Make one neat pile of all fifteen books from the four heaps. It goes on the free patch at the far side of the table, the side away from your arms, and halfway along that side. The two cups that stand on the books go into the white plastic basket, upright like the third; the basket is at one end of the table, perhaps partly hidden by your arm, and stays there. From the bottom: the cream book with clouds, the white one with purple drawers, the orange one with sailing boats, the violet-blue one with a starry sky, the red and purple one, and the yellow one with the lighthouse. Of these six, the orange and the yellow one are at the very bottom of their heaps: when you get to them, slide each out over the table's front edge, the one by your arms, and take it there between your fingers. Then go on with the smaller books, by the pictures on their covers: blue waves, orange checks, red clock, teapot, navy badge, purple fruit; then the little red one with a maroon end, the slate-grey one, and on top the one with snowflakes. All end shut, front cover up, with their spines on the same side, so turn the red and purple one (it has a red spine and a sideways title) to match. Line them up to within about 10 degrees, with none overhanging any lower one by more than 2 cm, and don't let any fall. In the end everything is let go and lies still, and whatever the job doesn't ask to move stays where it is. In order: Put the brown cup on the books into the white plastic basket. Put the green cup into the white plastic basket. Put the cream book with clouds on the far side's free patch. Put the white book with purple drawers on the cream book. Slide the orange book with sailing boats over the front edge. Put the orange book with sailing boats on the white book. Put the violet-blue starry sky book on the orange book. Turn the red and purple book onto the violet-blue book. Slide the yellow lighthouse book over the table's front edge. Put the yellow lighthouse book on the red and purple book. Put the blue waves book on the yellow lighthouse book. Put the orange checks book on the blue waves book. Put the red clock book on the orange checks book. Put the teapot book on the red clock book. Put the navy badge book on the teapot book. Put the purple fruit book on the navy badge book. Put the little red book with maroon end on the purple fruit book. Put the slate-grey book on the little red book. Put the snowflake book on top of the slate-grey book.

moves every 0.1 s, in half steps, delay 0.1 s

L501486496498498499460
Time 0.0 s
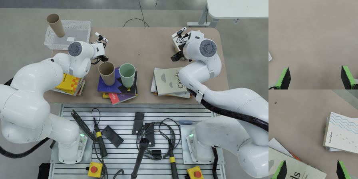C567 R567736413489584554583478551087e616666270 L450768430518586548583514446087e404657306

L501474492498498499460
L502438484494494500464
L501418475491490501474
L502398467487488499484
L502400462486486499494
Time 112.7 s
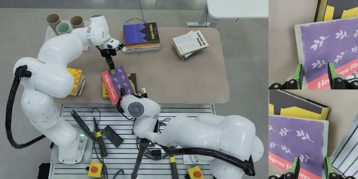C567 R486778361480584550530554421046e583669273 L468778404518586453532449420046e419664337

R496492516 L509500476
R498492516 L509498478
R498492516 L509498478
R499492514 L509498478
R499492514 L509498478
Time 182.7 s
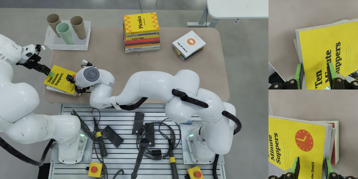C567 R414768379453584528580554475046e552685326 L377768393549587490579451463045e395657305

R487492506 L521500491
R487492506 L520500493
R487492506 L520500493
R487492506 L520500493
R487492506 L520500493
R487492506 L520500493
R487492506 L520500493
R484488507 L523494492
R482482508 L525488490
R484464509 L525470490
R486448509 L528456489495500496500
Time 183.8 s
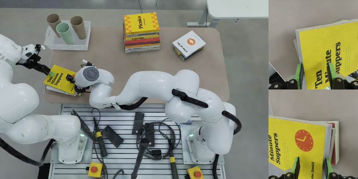C567 R413767379453584528581553474046e552684326 L377766394549587491579452462045e395657304

R498440516 L538450496494500493500
R510444523502498505500 L549454502496500494500
R524444537502494505500 L563454514497498492500
R535440543502494507500 L573448517497496492500
R544428552502492507500 L583436524497494492500
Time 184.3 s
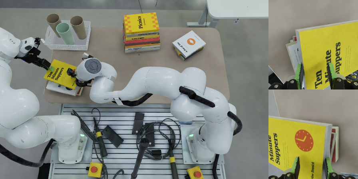C567 R421754385453584527581553476046e559678327 L383753398550586493580451465046e396658300

R549424551502492507500 L588430528497494492500
R547424550502492507500 L588430528497496492500
R544428547502492507500 L584434526497496492500
R533440541502492507500 L577446522496496494500
R529448537502492505500 L572450519497496492500
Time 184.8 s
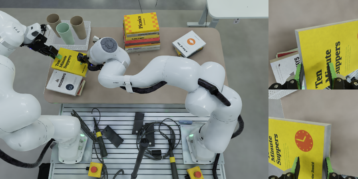C567 R437738398451584525582554482046e572670328 L398737408551586496582451470046e397658298

R526456534502494505500 L571460517497496492500
R529460537502494507500 L572462519497496492500
R532464538502492507500 L577468523497496492500
R532466538502492507500 L578472526497496492500
R530474538502494507500 L576480525498496493500
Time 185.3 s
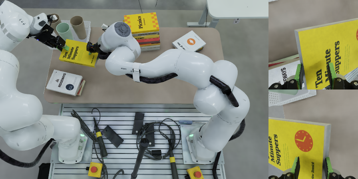C567 R449730408450583522583554487046e580666327 L410729415553585499582449475046e398657300

R532478538502494507500 L578482526498496495500
R534482539502492507500 L580488527498496493500
R534486539502492507500 L580492527498496493500
R532490538502494507500 L577496528498496493500
R531492536502494505500 L578496526498496495500
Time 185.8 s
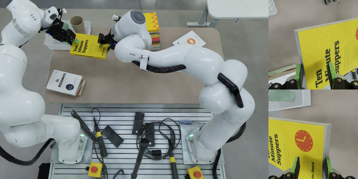C567 R463728418448583520583555492046e585664328 L424728424553584502583448479046e399657305

R533490536502492505500 L579494529498494495500
R534490539502492507500 L581494529498494493500
R532490538502494507500 L579494529498496493500
R531492536502494505500 L579496529498496493500
R531490536502492505500 L579494529500494496500
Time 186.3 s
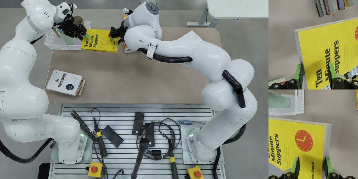C567 R477729429446583517584555498046e589663329 L437728433554584505583447483046e402657311

R533490536502492507500 L579494529500494494500
R531490536500494506500 L579494529500494494500
R529490535500494504500 L576496530498496493500
R529492537502492505500 L578496530500496496500
R530492539502492507500 L576494530500494496500
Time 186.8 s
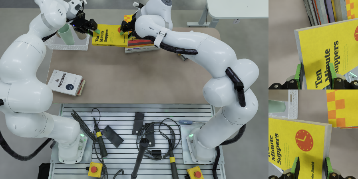C567 R491729440445582515583555503046e592663331 L451728442555583508583446487046e404658318

R530494539500492506500 L576494530500494496500
R528490539500492504500 L576494530500494494500
R528492539500494504500 L578494532500494494500
R529492537500494504500 L578496530500494496500
R527492536500492506500 L576494530500496496500
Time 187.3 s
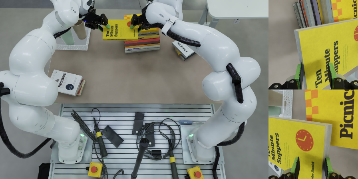C567 R505729451444582512583555508046e593665336 L465729450555582512583445492046e408659326

R526492538502492507500 L576492530500494496500
R525494540502492507500 L576494530500494496500
R528494539500492504500 L578494530500494496500
R526490538500492504500 L576494532500494496500
R526490538500492506500 L576494532501494496500
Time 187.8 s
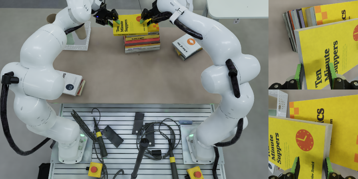C567 R519730462443582509582556514046e595668343 L479729459555582516583444497046e412662334

R526492538500492506500 L576494532501494496500
R523492535500492506500 L573494528502496494500
R505492521500496504500 L553494518
R497496514500496504500 L544498513500498496500
R497500514500496504500 L545500511500496496500
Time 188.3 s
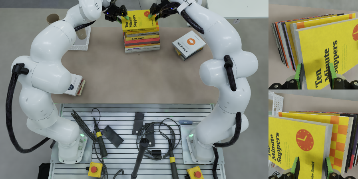C567 R529730470442581507581556517046e596672350 L489729466555581518583444500046e416665341

R502502518500496506500 L553504514
R497500514500496506500 L545502511
R483500504 L533504504499498497500
R477504498 L526506499
R477508498 L525510497
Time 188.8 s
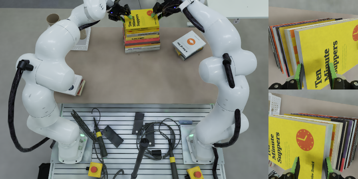C567 R533733473442581505580556519046e597673353 L494732469555581519583444502046e418667344

R477508498 L526508499
R477506498 L527506498
R479508498 L527508498
R477504498 L525502497
R477504498 L525502497
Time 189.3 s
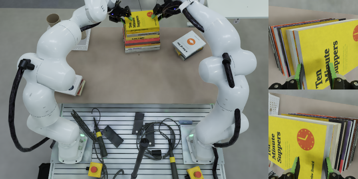C567 R534735474441581506580557519046e597674354 L494735469555581519583444502046e419667345

R477504498 L525502497
R477504498 L526500495
R477504498 L526500495
R477504498 L526500495
R477504498 L526500495
R477504498 L526500495
R477504498 L526500495
R477504498 L526500495
R477504498 L526500495
R477504498 L526500495
R477504498 L526502495
R477504498 L526500495
R491506501 L512502496
R506506502 L498504495
R518494505 L487492495
R528480506 L476478495
R531450503500498500500 L491450495503498499500
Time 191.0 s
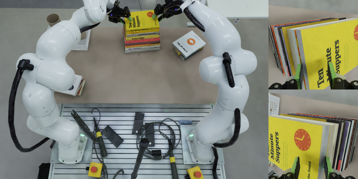C567 R536735475440580505579558519046e597674354 L493734469556581519582443501045e418667344

R528438500500496500500 L513438490502496501500
R541458499501492498500 L547460484502492501500
R555488498501490498500 L561488481499490502500
R562506501503490499500 L567506483501488503500
R556502500503490499500 L564502484503488503500
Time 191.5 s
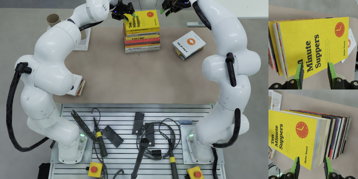C567 R549726475441581502578557525046e601674355 L503725465554581524582443506045e419665340

R553496497503490499500 L560498483504488501500
R556498498503490499500 L560502483502488501500
R558502501503490499500 L562502483502488501500
R556502498503490499500 L564500484503488503500
R555502498503490497500 L565502487503488503500
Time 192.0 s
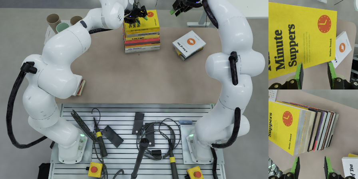C567 R563726474442581499576555533046e605674356 L520725460550581531582444513045e424666340

R555504498503490497500 L563504486502488501500
R555508498503488499500 L563508488502488501500
R554512499502490501500 L561510487503488503500
R554516499503490499500 L563512486503488503500
R552516499503490499500 L563516488502488501500
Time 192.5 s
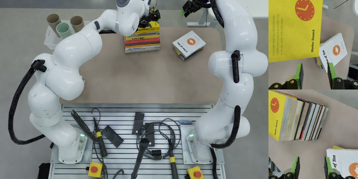C567 R576728473443582496574554541046e609676358 L535728456546581536582445519045e431669341

R551520496503490499500 L560520489502488501500
R553522497503490499500 L560520489504490501500
R551526496503490499500 L561522487504490501500
R548526499503492499500 L560526489502490501500
R548532499504492500500 L557530490501490503500
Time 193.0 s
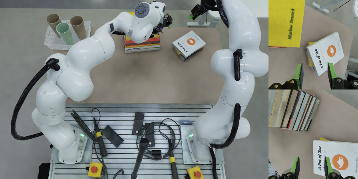C567 R591735472444583493570551549046e613678360 L552735451541581541580446526045e441675343

R548534497504492500500 L557530490501490503500
R545536496503492499500 L556532489502488501500
R543540500503492499500 L553534491502490501500
R543542500502492501500 L552538492504490501500
R542540497502492501500 L550536492502490501500
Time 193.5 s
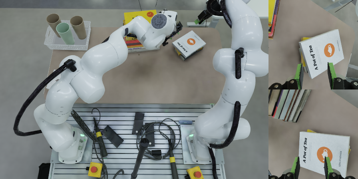C567 R603745472445583491567550555046e616680362 L566745448536581545578447533045e451682344

R525522497 L532520495502494501500
R518518498503496499500 L525516497502496501500
R520520499503496499500 L522516500502494501500
R527526498503496499500 L533522492
R520518499 L526516493500496500500
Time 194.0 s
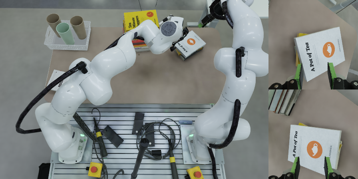C567 R609751471446583489564549559046e618681363 L575751446533581548577448535045e457689345

R513512501 L514506501
R510510502500496500500 L511504500502496501500
R513512501 L517508496
R513510501 L515510495
R511508500 L511506500500498500500
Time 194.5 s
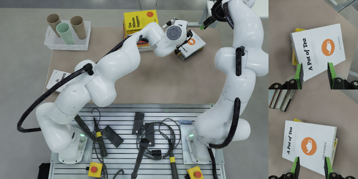C567 R612754471446583488563549560046e619683365 L578754446532581549577448537045e461693345

R509508499503498499500 L511506500
R511510500 L514506497500496500500
R506506500 L510504497
hold
L499496502
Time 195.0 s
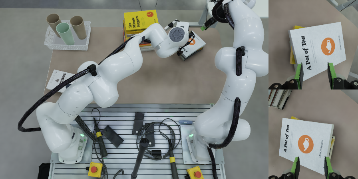C567 R614755470447584489563548561046e619683365 L580756445531582549576448538045e463696345

hold
hold
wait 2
R498512499 L500512500
R499524497 L498524499
R497544497 L500544500500502500500
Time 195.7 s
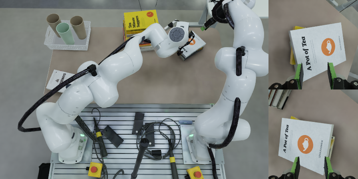C567 R614758470447584489563548561046e619683365 L580757445531582549576448539045e463696345

R496554494500502500500 L500556500
R493562495 L501562503501504498500
R494558498 L502556505
R497534501 L502532505
R497526501 L504526501
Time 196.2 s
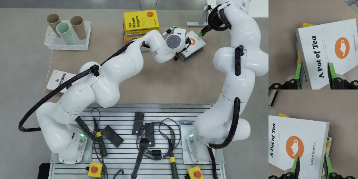C567 R613771469447584489563548560046e618683365 L580771446532581548577448537045e465699346

R496526500 L504524501
R496528500 L504530501
R491516496 L510516508
R486500492 L515500512
R485496490 L515494512
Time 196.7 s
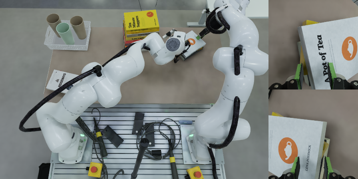C567 R611776468447584489563548560046e618684366 L581775446532581549577448537045e466702347

R491500496 L509502505
R493502497 L507500505
R490500494 L507498505
R486498492 L510496506
R483498489 L513496505
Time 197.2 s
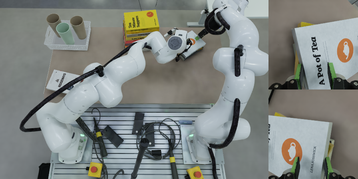C567 R610776467447584490564547561046e617682364 L582775447531582549577449537045e467705348

R483498489 L513496505
R482498491 L511496504
R480498490 L511496504
R480498490 L511496504
R480498490 L511496504
R480498490 L511496504
R480498490 L511496504
R480498490 L511496504
R480498490 L511496504
R480498490 L511496504
R480498490 L511496504
R480498490 L511496504
R480498490 L511496504
R479492488 L513490505
R477486487 L514486508
R477466487 L514466508
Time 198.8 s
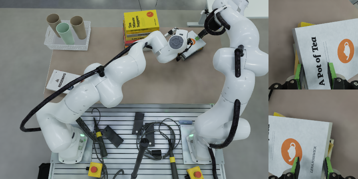C567 R610775467448585491565546561046e617680363 L583774448530582548578450538045e467705348

R475450486496498505500 L515448506
R473432485495498507500 L514428503
R473424485493498506500 L512420502
R468426488494500504500 L506424507504504495500
R462432487494500504500 L499432508503504497500
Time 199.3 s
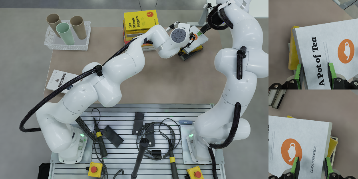C567 R610760467448585492565546560046e616677359 L582759448530582548578450538045e465701348

R449436489494502504500 L485436511501506496500
R440434488493504506500 L476432512502508494500
R431420490495504507500 L466420517503512493500
R425412490495506507500 L460412515502512494500
R420408490493506506500 L457410516502512494500
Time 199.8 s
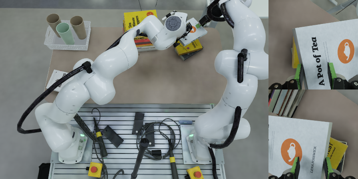C567 R601742468447585495569546557046e614674355 L572741451532582546580450533045e457690347

R417412492493506506500 L455416517502512494500
R419430492493506506500 L457434516502512494500
R421442493495506507500 L459446516502512494500
R422456491495506507500 L462460515500512494500
R421460493495508507500 L462464515500512494500
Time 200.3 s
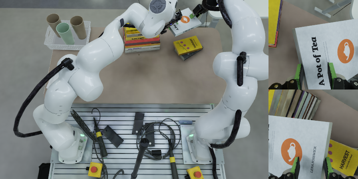C567 R587725469446584499572547550046e611672352 L556724455536583543583450526045e445679345

R417468493495508507500 L458472514502512494500
R414472495495508507500 L456476513502512494500
R414480495497508507500 L456484515502512494500
R414486495498508506500 L457490516502512494500
R414494495498508506500 L458496514502512494500
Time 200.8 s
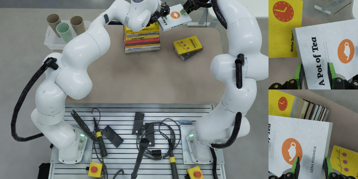C567 R571721471445583503576549543046e607670350 L540720459540583539585451519045e435672343

R412496494496508505500 L456498513503514493500
R412498496498508506500 L456500515503514493500
R413500496498508506500 L457502516502512494500
R413500496498510506500 L459500512502512494500
R414498495498510506500 L459500512500512494500
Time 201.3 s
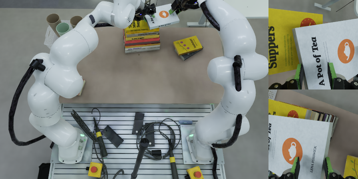C567 R557722472445583507579549537046e603669348 L524721463543583536586450511045e428668342

R412498496498508506500 L459500512500512494500
R413500496498508506500 L459502512500512494500
R413500498498508506500 L461500513502512494500
R415500499498508506500 L463500512502512494500
R437498497498506506500 L487496506501508496500
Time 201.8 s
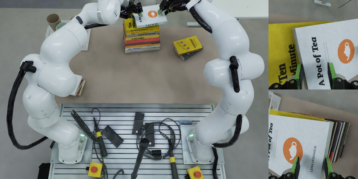C567 R539724473445582512581551528046e599669347 L505723467547582531586450502046e422666341

R448502495499504504500 L499502504500508496500
R450506496499504504500 L501506503500508494500
R443506497500504504500 L493508506500506494500
R448504497 L499504504501504496500
R464506494 L516502498
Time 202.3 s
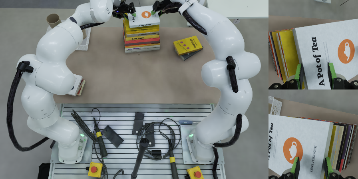C567 R532726473445582515582551525046e597670348 L498726469549583529586450499046e419666341

R470508495 L521506495502504494500
R470510495 L520510497502504494500
R470508495500500506500 L520508497
R470506495 L520506497
R470506495 L522506498
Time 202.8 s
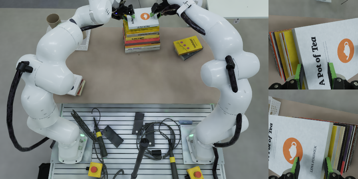C567 R532730473445582515582551525046e596670348 L498729469549582529586449497045e419666341

R470502495 L522504498
R472498495 L522500498
R472498494 L522500498
R472498494 L522500498
R472498494 L522500498
R472498494 L522500498
R472498494 L522500498
R472498494 L522500498
R472498494 L522500498
R472498494 L522500498
R472498494 L522500498
R472498494 L522500498
R472498494 L522500498
R472498494 L522500498
R486498497 L510502497
R500500500 L495502496
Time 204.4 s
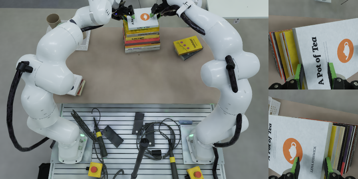C567 R532731474445582515582551525046e597670348 L498730469550582529586449497045e419665341

R512488502 L484490496
R524476505 L475478499
R510452495498502499500 L471454493
R491440486 L473442485498502499500
R460462470498502499500 L463460475498504499500
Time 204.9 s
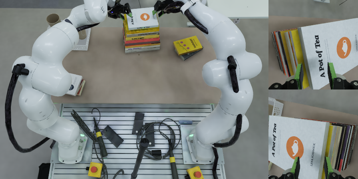C567 R533722473443581515582553524046e597669346 L492722467551581528585448496045e416663337

R452490462496504499500 L448488469497504501500
R449508459496506499500 L443508465497504501500
R448500458498506499500 L448502463498506499500
R450498457 L448496463499506497500
R452502458498506499500 L445500464499504497500
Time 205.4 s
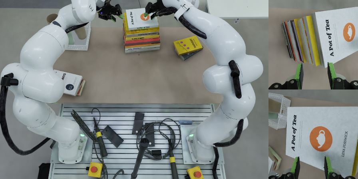C567 R520721462444581515582553521046e596666340 L478720458552582524585448494045e411660328

R449502459498506499500 L447500464498504499500
R448500458498506499500 L450500463498506499500
R449500459497506501500 L447500464498506499500
R451502460 L445502464
R449504459498506499500 L447500464498504499500
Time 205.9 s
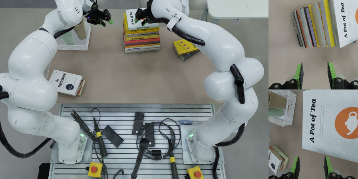C567 R507721452444581516583554516046e595664334 L465721450552583521585448492045e407658320

R449504459498506499500 L450502463498506499500
R448506458498506499500 L447504464498506499500
R451506460498506499500 L449506465500504500500
R451508461498506499500 L447508464498506499500
R449508461 L447510464
